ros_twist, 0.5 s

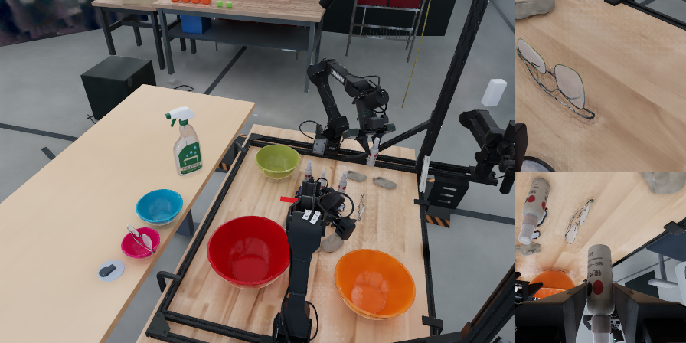R -148 -261 187, -34 61 -71, -87 -49 0, 28. L -85 4 112, -65 -64 -41, -70 71 -1, 79. Camera -33 887 981, 21 -74 -64, -96 -27 0

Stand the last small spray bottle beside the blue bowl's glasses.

right_twist: {linear: {x: 0.001, y: -0.001, z: -0.048}, angular: {x: 0.00, y: 0.00, z: 0.00}}
right_gripper: {position: 0.022}
left_twist: {linear: {x: 0.000, y: 0.000, z: 0.000}, angular: {x: 0.00, y: 0.00, z: 0.00}}
left_gripper: {position: 0.080}
